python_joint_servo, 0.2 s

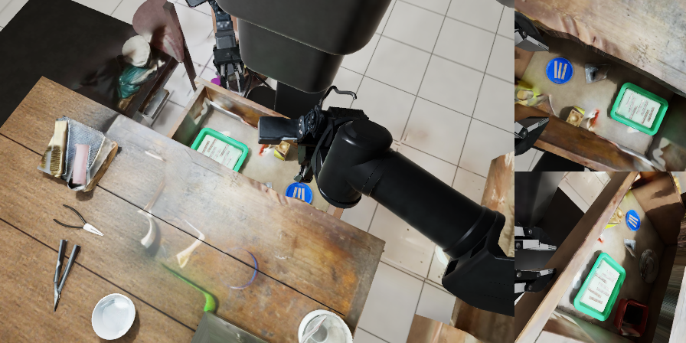R joints 66 -37 30 -94 1 -20 -18, -79 -178 -73, 53 38 -76, 56 -83 -2, 26. L joints -51 43 -113 -135 95 48 62, 85 88 23, 7 -17 -98, -91 -40 1, 86. Camera 340 100 691, -27 -13 -96, -43 90 0
right.servo_j([1.151, -0.653, 0.519, -1.640, 0.025, -0.351, -0.311])
right.gripper.move(0.026)
left.servo_j([-0.892, 0.758, -1.978, -2.349, 1.650, 0.832, 1.074])
left.gripper.move(0.086)

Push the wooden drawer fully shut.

right.servo_j([1.102, -0.686, 0.470, -1.778, -0.044, -0.213, -0.257])
right.gripper.move(0.027)
left.servo_j([-0.892, 0.775, -1.963, -2.370, 1.656, 0.847, 1.082])
